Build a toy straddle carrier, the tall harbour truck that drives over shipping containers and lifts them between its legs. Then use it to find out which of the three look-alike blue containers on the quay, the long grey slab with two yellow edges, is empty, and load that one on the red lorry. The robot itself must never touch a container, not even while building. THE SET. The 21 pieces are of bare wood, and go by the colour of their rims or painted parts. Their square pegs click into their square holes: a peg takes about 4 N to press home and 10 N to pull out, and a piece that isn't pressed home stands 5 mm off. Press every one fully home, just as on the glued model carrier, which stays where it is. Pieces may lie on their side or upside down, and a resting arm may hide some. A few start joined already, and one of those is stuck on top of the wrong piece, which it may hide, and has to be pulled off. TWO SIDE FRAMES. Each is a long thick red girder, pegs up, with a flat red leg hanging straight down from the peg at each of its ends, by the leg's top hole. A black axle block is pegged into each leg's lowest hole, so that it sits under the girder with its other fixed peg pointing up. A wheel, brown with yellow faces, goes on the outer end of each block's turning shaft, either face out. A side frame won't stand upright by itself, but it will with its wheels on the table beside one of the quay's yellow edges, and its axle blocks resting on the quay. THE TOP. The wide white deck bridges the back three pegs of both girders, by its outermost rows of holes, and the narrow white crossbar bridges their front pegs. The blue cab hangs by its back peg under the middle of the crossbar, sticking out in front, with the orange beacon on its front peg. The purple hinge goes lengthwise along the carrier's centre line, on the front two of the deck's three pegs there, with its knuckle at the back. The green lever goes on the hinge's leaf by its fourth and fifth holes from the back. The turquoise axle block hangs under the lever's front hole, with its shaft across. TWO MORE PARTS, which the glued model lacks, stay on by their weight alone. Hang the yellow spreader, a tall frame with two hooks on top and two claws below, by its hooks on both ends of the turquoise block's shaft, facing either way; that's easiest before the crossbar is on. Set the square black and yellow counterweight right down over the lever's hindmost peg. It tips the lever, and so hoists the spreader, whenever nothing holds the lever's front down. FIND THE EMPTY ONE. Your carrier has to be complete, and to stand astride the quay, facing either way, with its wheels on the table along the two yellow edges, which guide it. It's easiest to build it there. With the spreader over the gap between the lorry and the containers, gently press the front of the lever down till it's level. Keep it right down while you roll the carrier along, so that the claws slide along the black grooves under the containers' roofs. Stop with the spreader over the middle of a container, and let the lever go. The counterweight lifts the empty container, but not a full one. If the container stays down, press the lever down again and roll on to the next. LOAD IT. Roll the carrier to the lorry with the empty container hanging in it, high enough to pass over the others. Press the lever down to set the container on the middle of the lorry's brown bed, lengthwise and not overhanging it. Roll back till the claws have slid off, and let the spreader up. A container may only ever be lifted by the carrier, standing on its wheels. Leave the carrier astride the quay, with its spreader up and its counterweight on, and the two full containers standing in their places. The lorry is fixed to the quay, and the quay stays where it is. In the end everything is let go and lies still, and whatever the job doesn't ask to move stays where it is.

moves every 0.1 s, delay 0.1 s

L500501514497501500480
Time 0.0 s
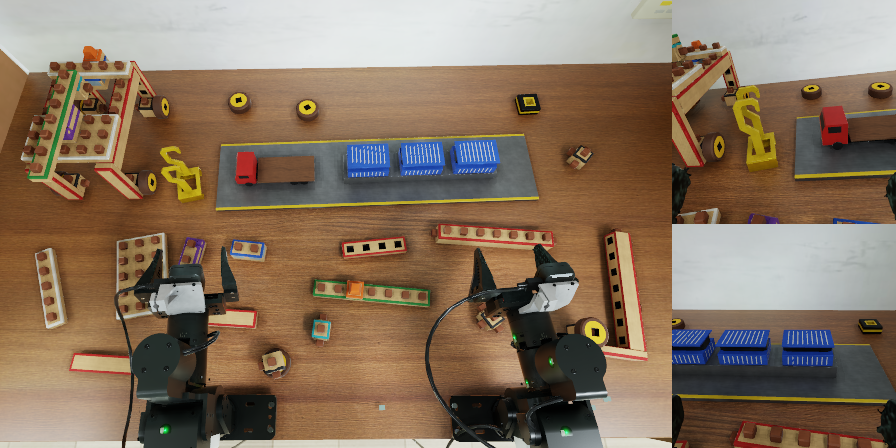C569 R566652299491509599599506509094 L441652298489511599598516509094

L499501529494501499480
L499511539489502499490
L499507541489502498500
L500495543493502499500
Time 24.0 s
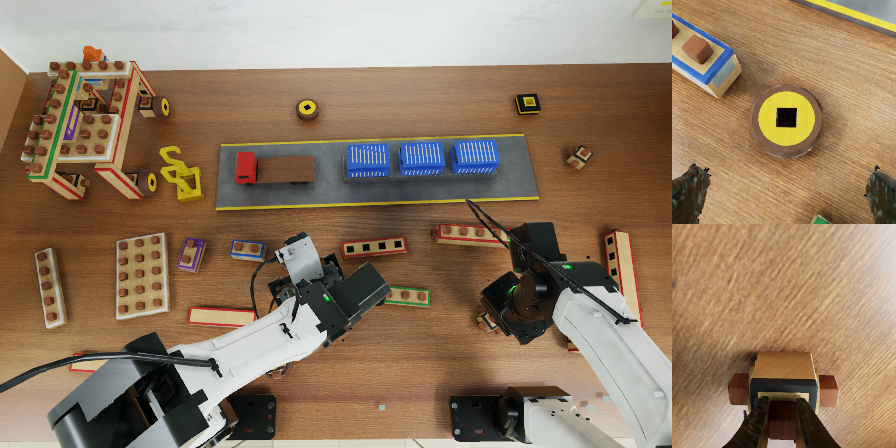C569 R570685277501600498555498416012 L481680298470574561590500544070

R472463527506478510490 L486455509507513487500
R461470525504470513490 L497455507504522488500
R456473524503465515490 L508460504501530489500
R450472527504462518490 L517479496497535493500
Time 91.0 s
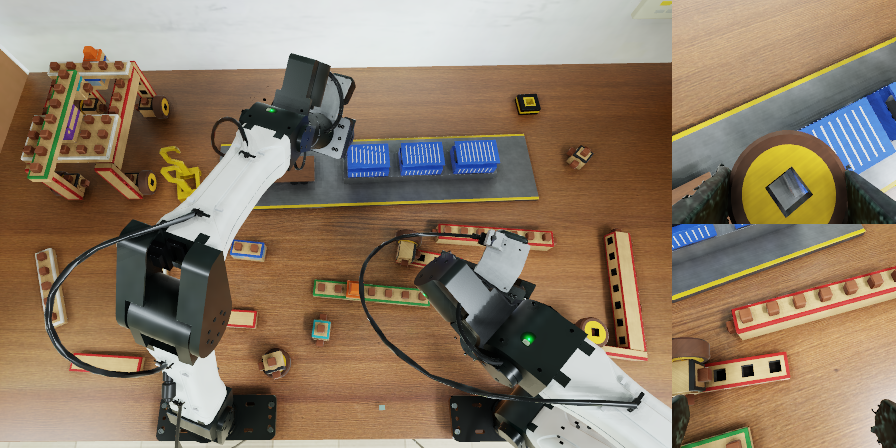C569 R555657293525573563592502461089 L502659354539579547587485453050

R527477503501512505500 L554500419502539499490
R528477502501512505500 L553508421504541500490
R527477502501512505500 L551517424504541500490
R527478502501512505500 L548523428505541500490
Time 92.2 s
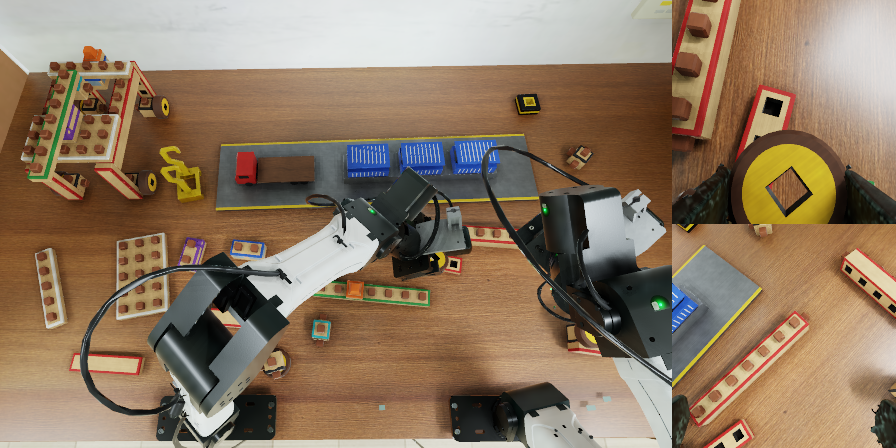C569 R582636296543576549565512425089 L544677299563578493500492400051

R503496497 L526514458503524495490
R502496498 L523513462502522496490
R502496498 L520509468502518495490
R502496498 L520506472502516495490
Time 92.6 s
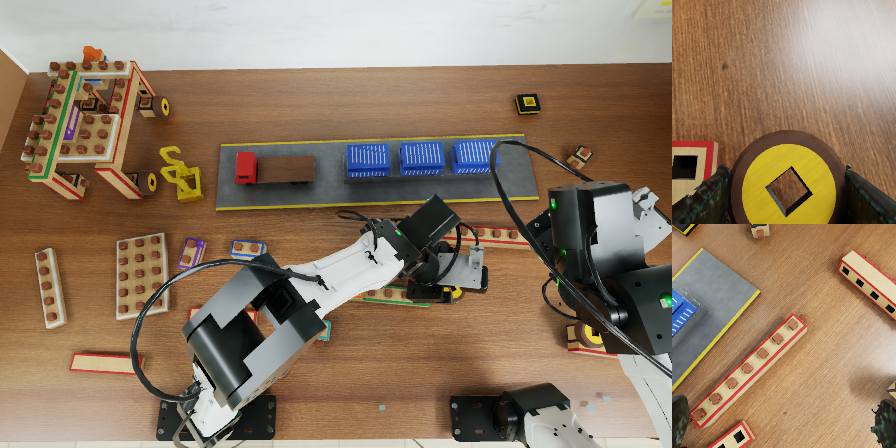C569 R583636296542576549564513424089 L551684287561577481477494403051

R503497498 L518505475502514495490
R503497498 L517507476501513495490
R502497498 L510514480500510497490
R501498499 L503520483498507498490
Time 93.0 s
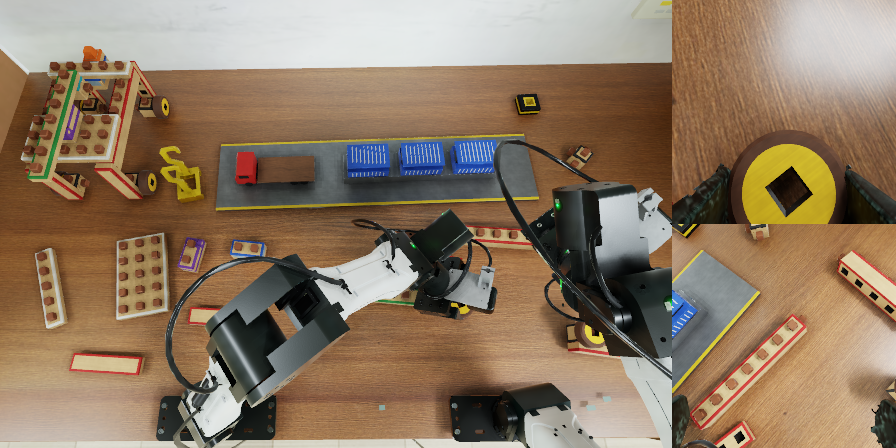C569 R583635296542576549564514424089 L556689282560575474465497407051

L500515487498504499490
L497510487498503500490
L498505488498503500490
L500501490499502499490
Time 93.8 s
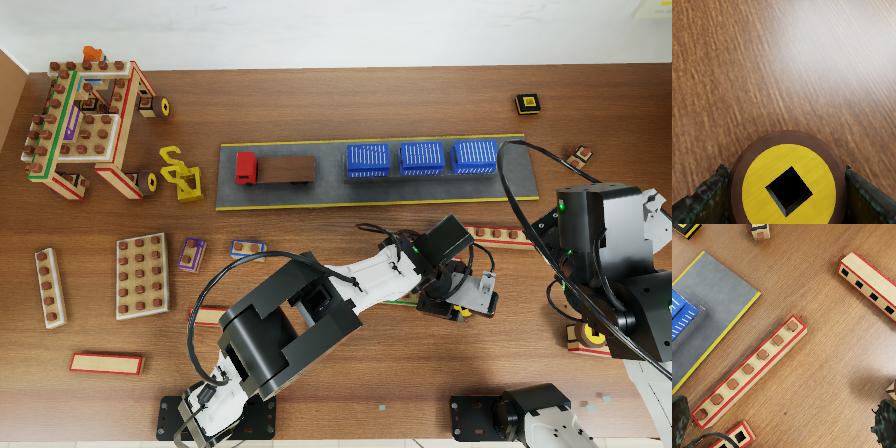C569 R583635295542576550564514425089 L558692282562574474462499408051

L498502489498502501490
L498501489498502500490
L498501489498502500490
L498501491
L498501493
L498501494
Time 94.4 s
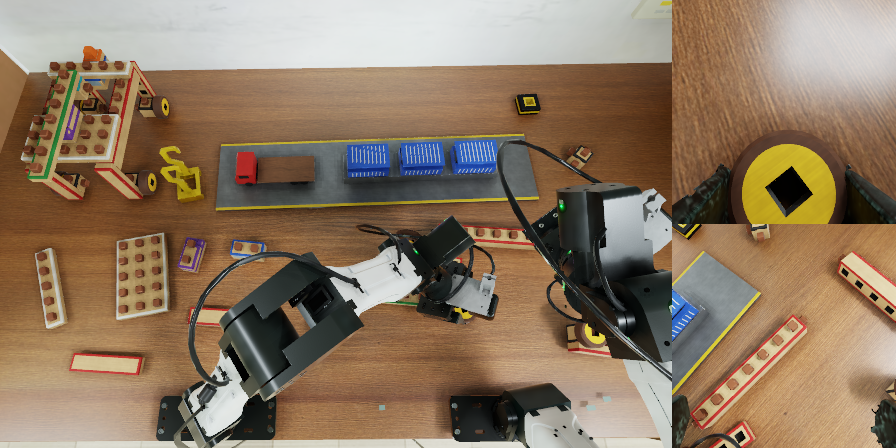C569 R583635295542576550564514425089 L558692280562573472461499408051

L498501495
L498501496
L498501497
L498501498
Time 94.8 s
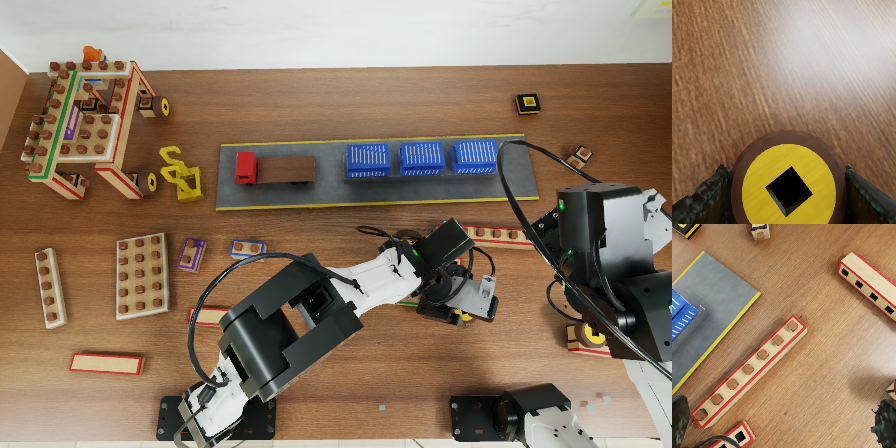C569 R583635295542576550564514425089 L558692280562573472460499408051

hold
hold
hold
hold
R500500501 L500498501500500500508
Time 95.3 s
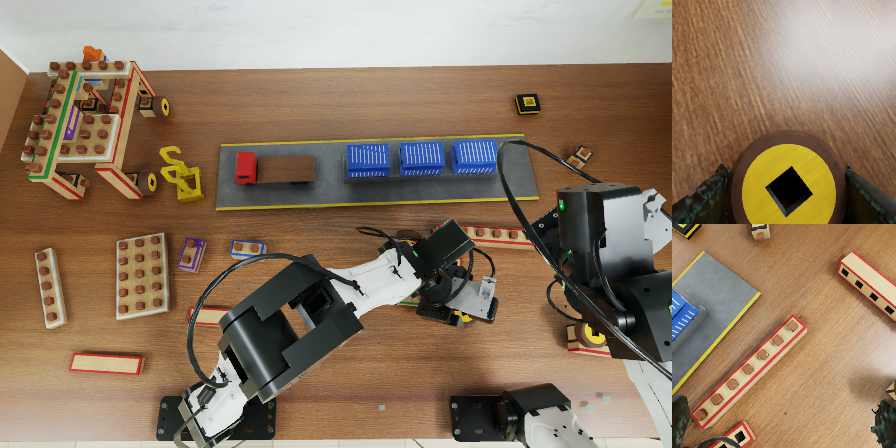C569 R583635295542576550564514425089 L558692279562573472460499408051

R500499501 L500496500
L501496501500500500536
L501497501500500500535
L504493505502499498517
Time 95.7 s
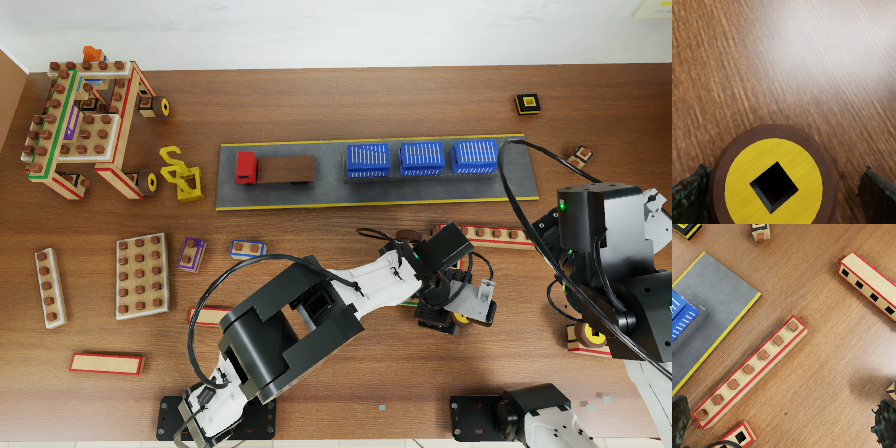C569 R583635296542576550564514425089 L556693277560574469459495409076

L505492510502499497500
L505492510502498497500
L505492510502499497500
R506513509500501499476 L497480514503499496500
R512524517500502498476 L490468518504499495500
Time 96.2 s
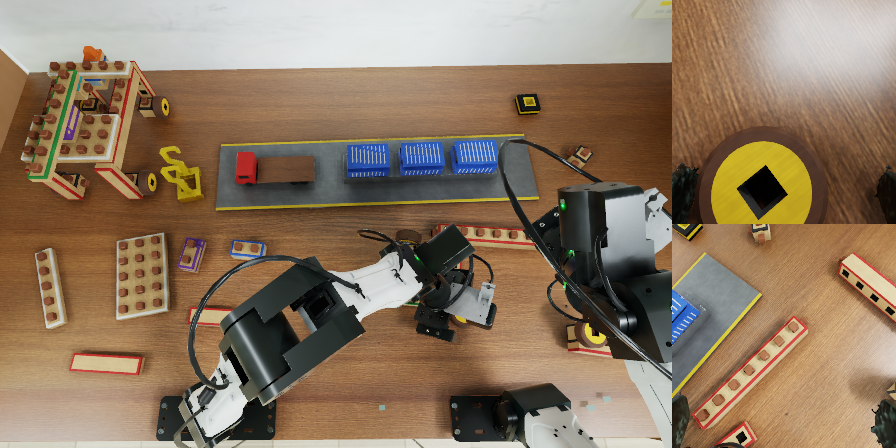C569 R584634297542575551563516424077 L556694277559574469459495409085

R518537524498502496488 L483461519503499495500
R520545526496500495500 L481460517503500495500
R523549532496498494500 L482468511502501496500
R524553534495497493500 L483476507501501497500
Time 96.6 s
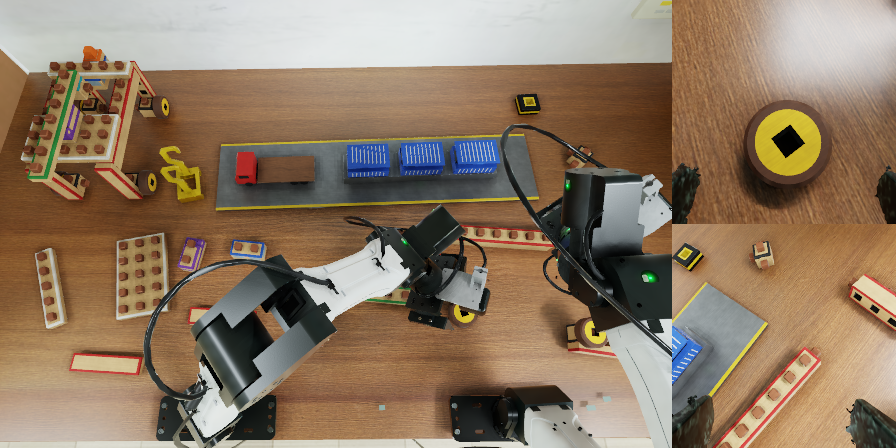C569 R590641307547570553560519422065 L551684282561574472461498408085

R527556537495495492500 L488488504500501498500
R528560539494494491500 L492498501499501500500
R528561539493492490500 L495502499
R527561538493491490500 L496501499
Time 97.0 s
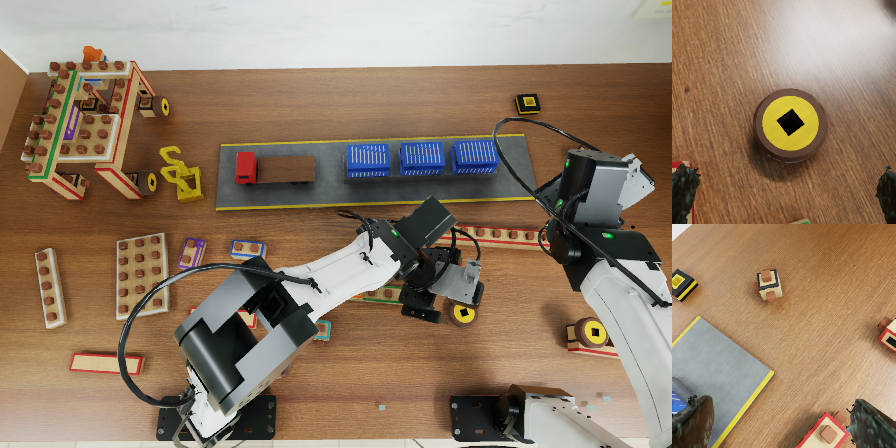C569 R602657327554562557562516424065 L548681283562574472461498408085

R526554538494491490500 L497501500
R524548538495491490500 L497501500
R521543535495492491500 L497500500
R519537535496492491500 L497500500
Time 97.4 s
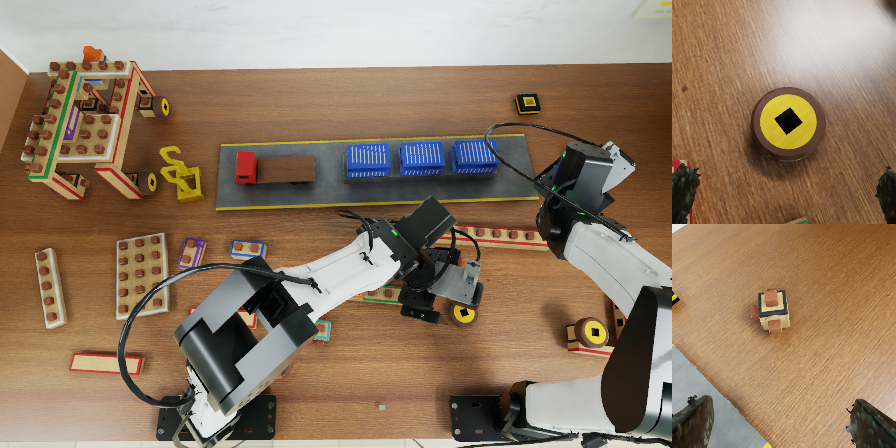C569 R611671339556557559567510427065 L548681283561574472460498408085

R518530534498492491500 L498500500
R517528531498493492500
R515527527498494494500
R513524525498495495500
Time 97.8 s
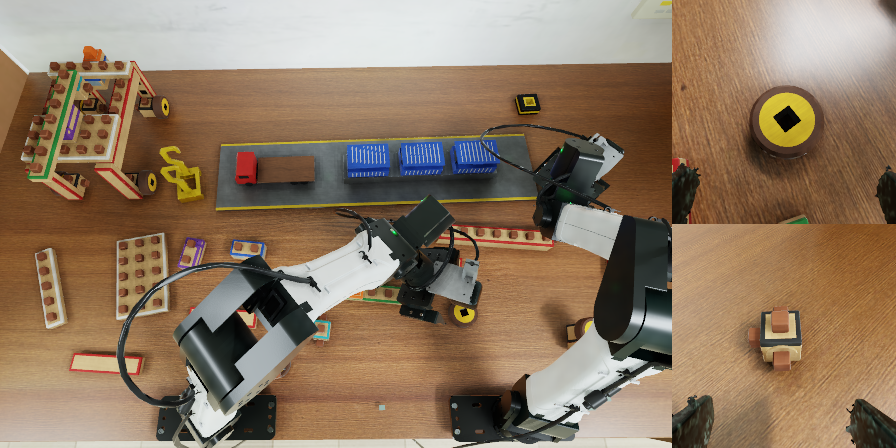C569 R619681351558552562571503430065 L548681283561574471460498408085

R511520521498495497500
R510517519499496498500
R506511512499497499500
R501507506
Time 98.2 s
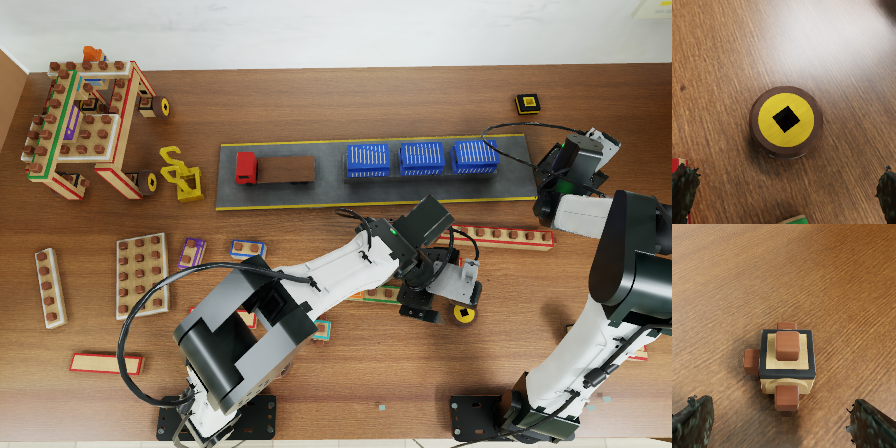C569 R624687357559551563573500432065 L548681283562573471460498408085

R498505503
R497505502
R497505502
R497505501
R498505501
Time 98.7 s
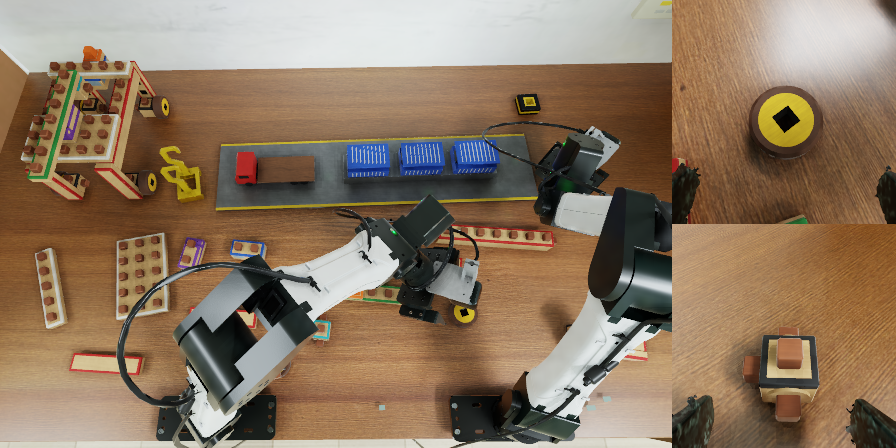C569 R624687358558551563574499432065 L548681283562573471460498408085

R498503501
R499502501
hold
hold
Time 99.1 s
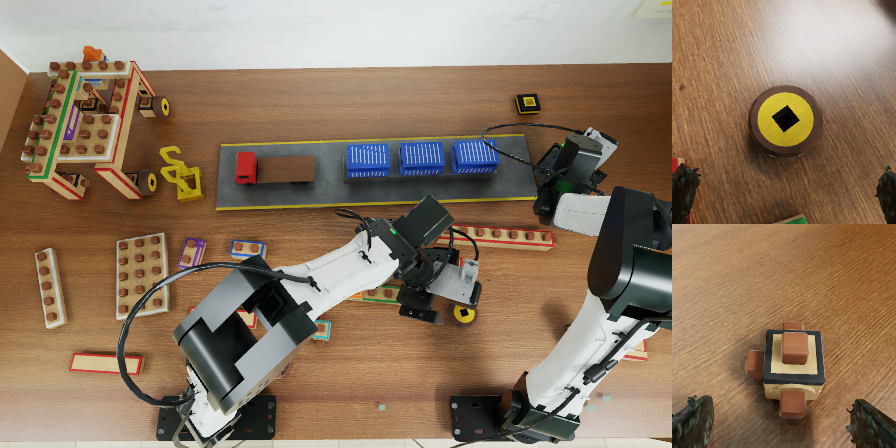C569 R624688358557551564574499433065 L548681283561573471460498408085

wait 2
R502501503
R505503506501501500500
R506503508
R507503507502501500500
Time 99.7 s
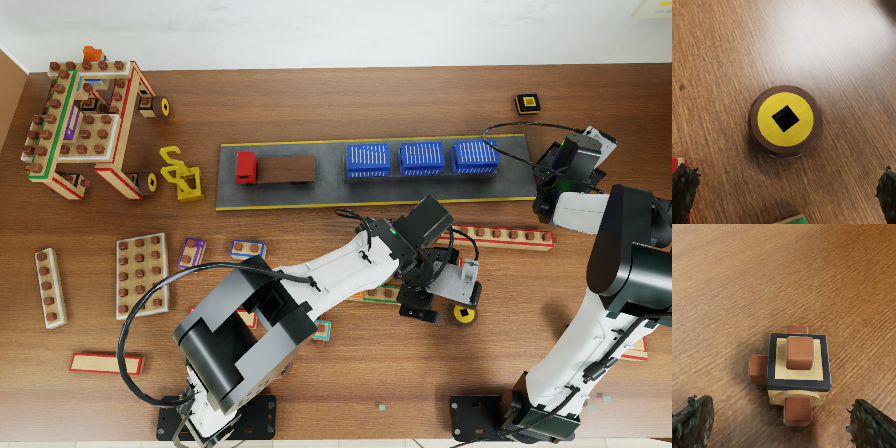C569 R624689360557551564574500433065 L548681283561573471460497408085

R509503508
R511505509
R511507509
R511507509
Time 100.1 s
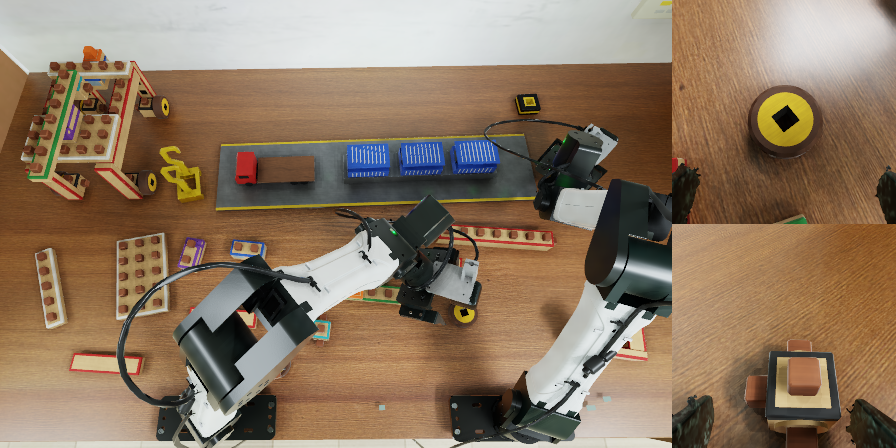C569 R627691363558550564574501433065 L548681283561573471460497408085

R509506507
R508504506
R505502504
R503500502
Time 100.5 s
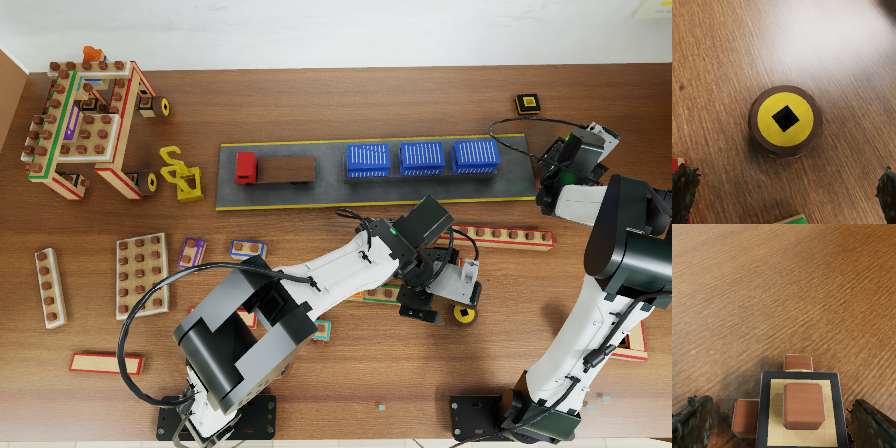C569 R629693365558550564574501433065 L548681283561573471460497408085

R502499501
R502499500
R502499500
hold
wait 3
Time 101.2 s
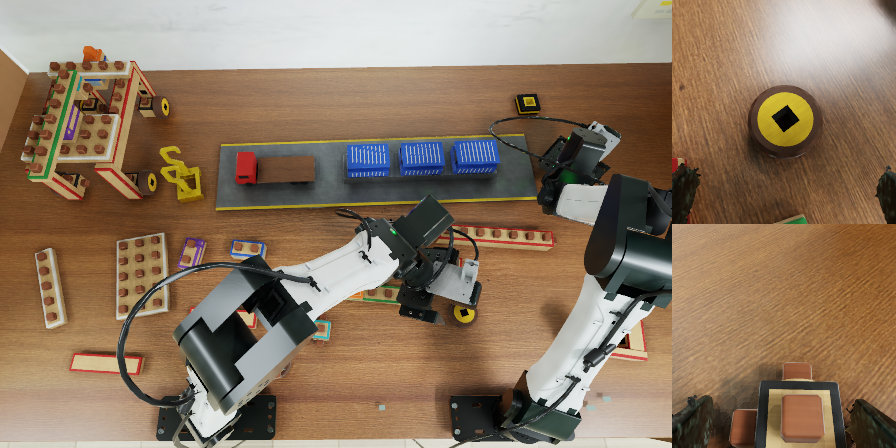C569 R630693365558550564574501433065 L548681283561573471460497408085

R500501500499500500460
R500501500499500500460
R500501500499500500460
R500501499499500500460
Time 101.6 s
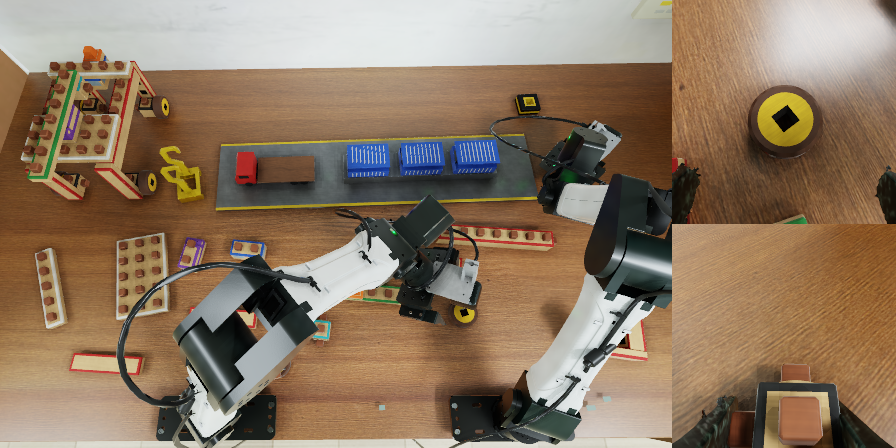C569 R630692366558550564574501433042 L548681283561573471460497408085

R500501499500500500460
R500501500500500500460
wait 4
R500483500
R500466500501500499490
R497467488495499500490
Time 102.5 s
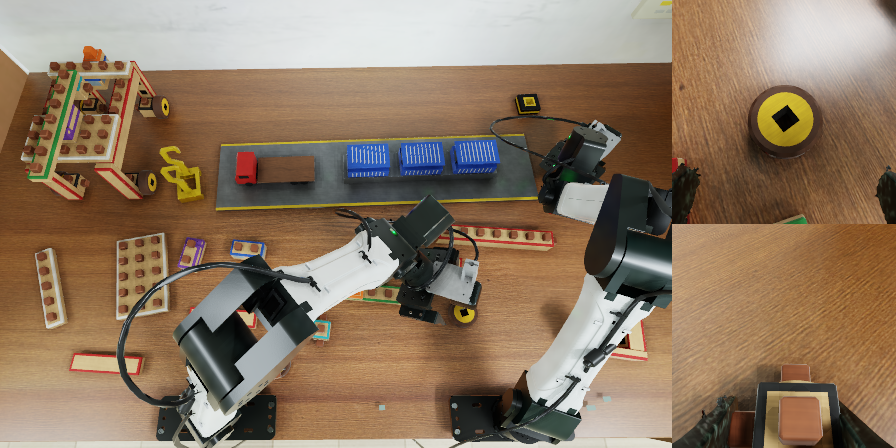C569 R630692365558551563574500433042 L548681283561573471460497408085

R495469479491498501490
R495470476490497501490
R494475475490496501490
R494477478490496501490
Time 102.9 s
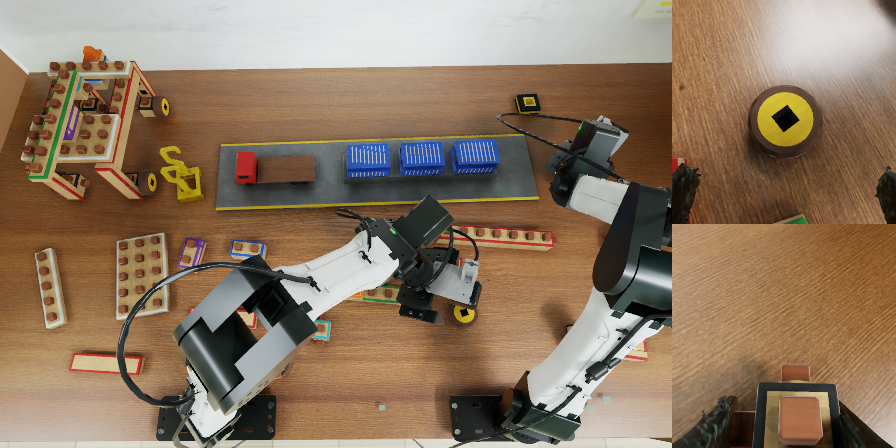C569 R629688359555562556575492435042 L548681283561573471460497408085

R495476480490496501490
R495476481491496501490
R496474482492496501490
R496474483492496502490
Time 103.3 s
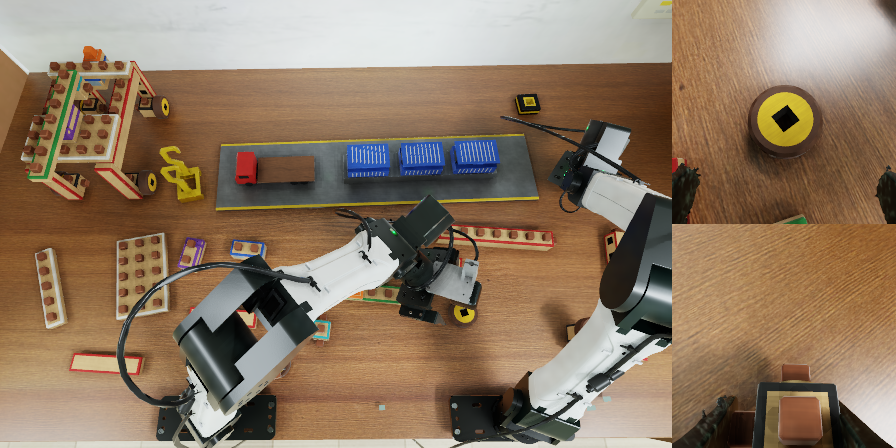C569 R627689350550574545578484440042 L548681283561573471460497408085

R496474483491496502490
R497474484492496502490
R497474484493495502490
R496475484493495502490
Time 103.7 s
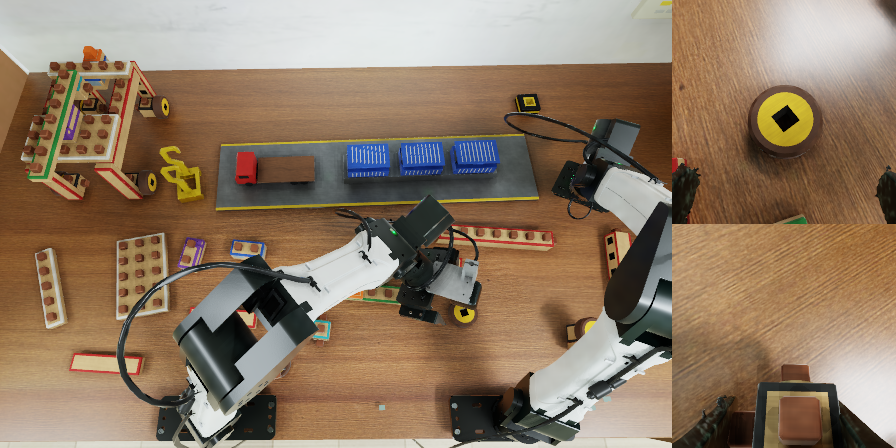C569 R624688340544584532581478446042 L548681283561573471460497408085

R496476484492495503490
R496477485492496503490
R497477485493496503490
R496482483492496504490
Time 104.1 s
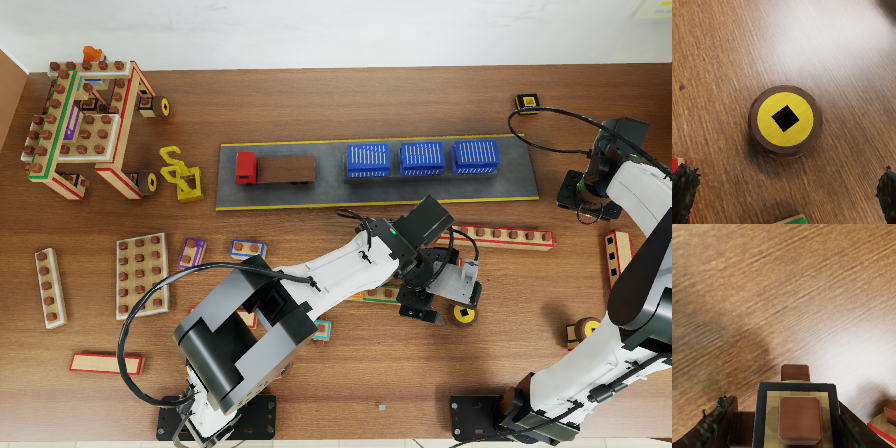C569 R622688332537591518585475454042 L548681283561573471460497408085

R496487481491496505490
R496487482491496505490
R496487482491496505490
R495488482491496506490
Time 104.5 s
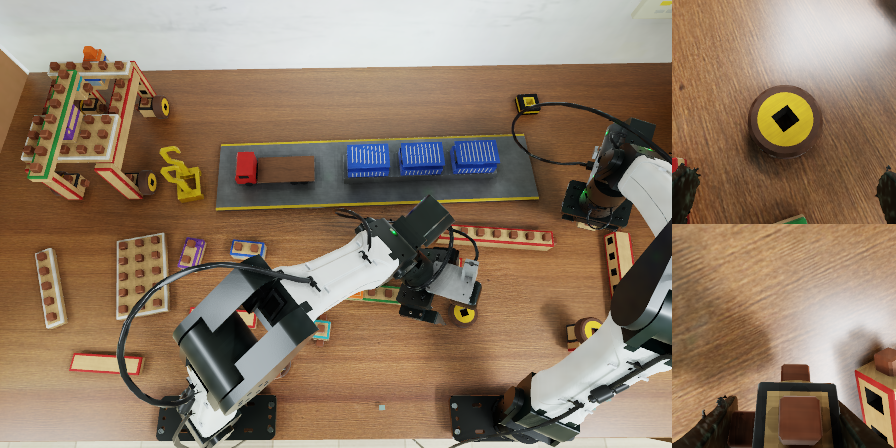C569 R620686322529596502589474462042 L548681283561573471460497408085

R495490481490496506490
R495491480490497507490
R495494480490497507490
R495497479489497508490
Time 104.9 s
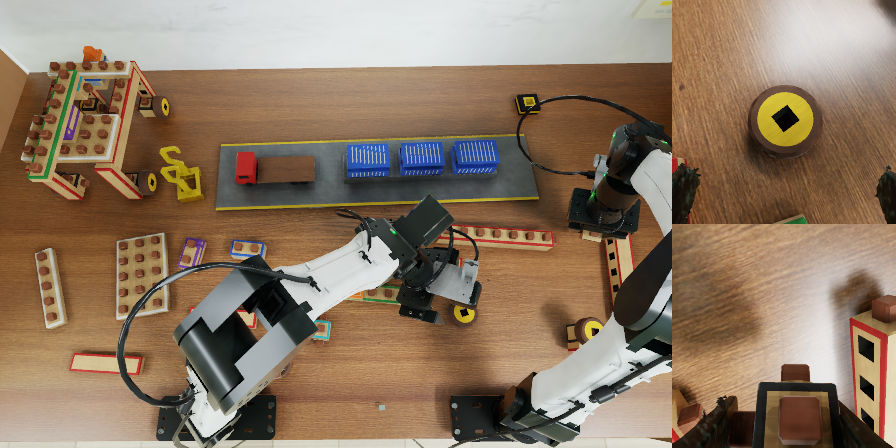C569 R619684316522597492591476467042 L548681283561573471460497408085

R494499478488497509490
R494499478488497510490
R494499478489498510490
R493499478490498510490
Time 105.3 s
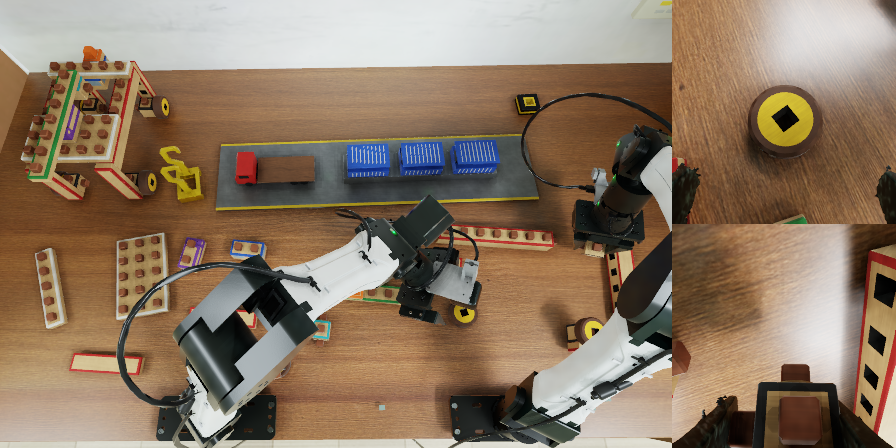C569 R617684307512596477594481472042 L548681283561573471460497408085

R492499477490498511490
R492500477489498511490
R493501477489499511490
R493502479490499511490
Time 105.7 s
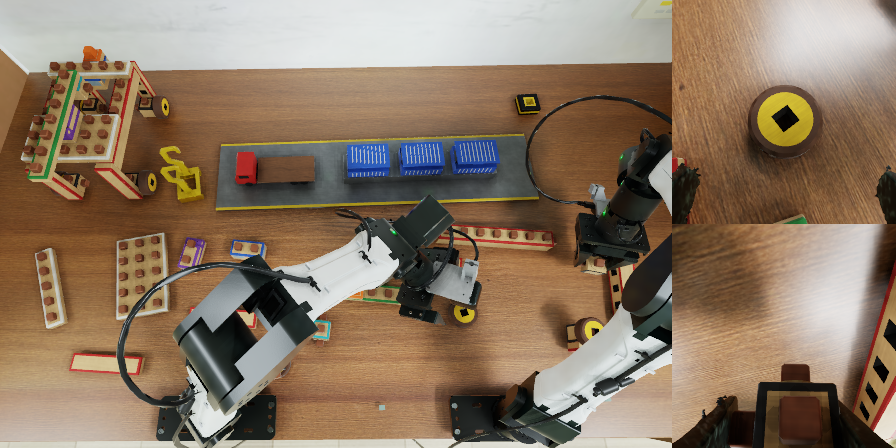C569 R615684298500592461596489475042 L548681283561573471460497408085

R493502479491500510490
R492505479491500510490
R490509476491500511490
R491516481493500509490
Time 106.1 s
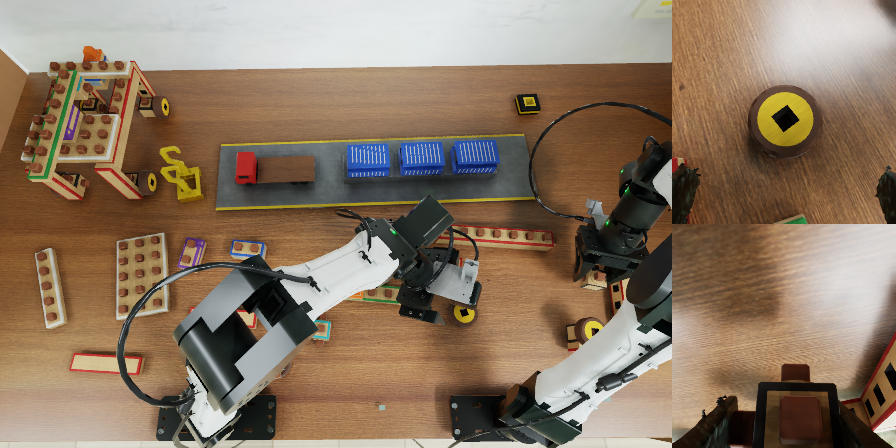C569 R614685292491588453597496475042 L548681283561573471460497408085

R491521485495500506490
R491518490496500504490
R493512492497500503490
R495505496499500502490
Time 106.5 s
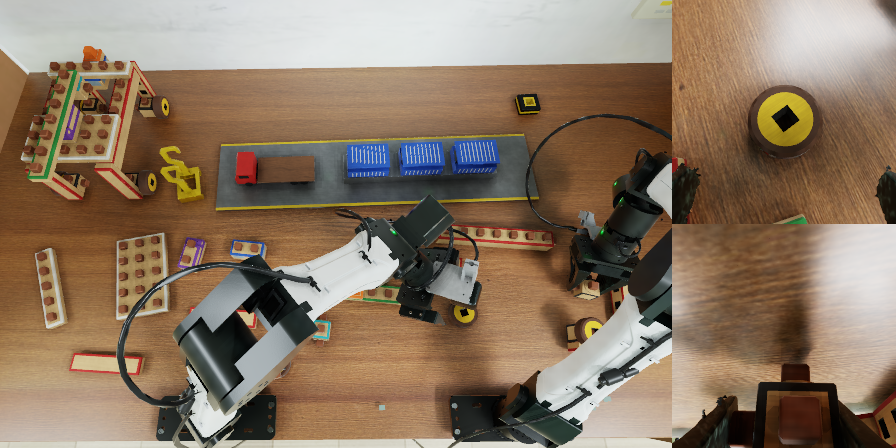C569 R613690289488586450597499475042 L548681283561573471460497408085

R498502500501500501490
R497501499
R497501499
R497501498
R498501498
R498501498
R498500498
R497500498
R497500498
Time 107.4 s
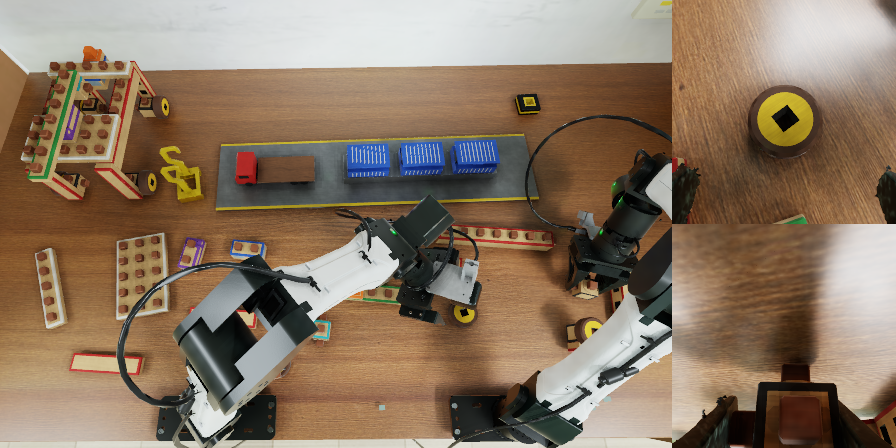C569 R613690290487586451597500475042 L548681283561573471460497408085

R498500498
R498500498
R498500498
R498500498
R498500498
R498500498
R499500498
hold
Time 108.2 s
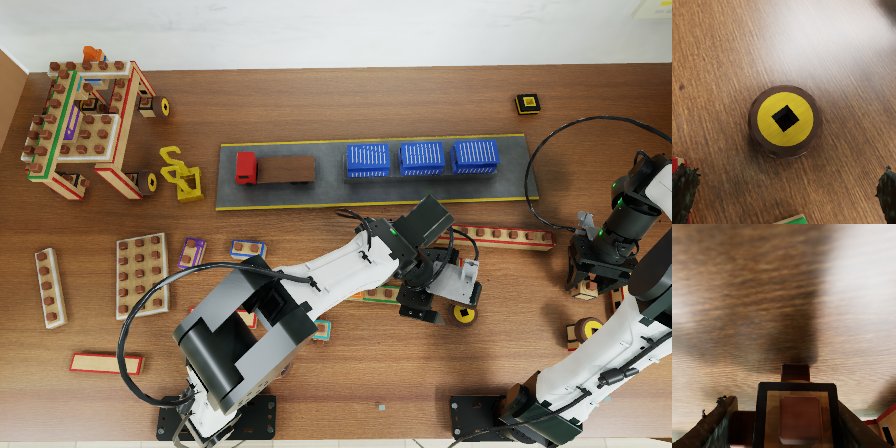C569 R613691289487586451597500475042 L548681283561573471460497408085

hold
R500499500500500500508
R501497501
R501497502500500500535
R501497502500500500535
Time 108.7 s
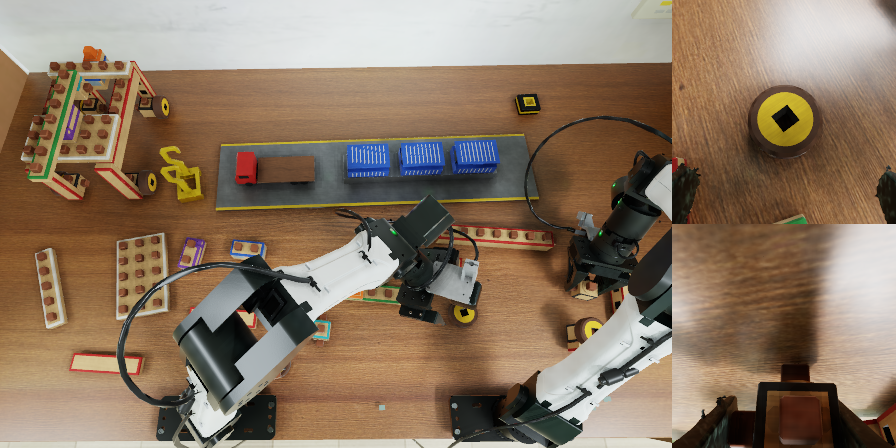C569 R613691289487586450597500475051 L548681283561573471460497408085

R502497502501500500518
R502497502
R503497502
R503497502
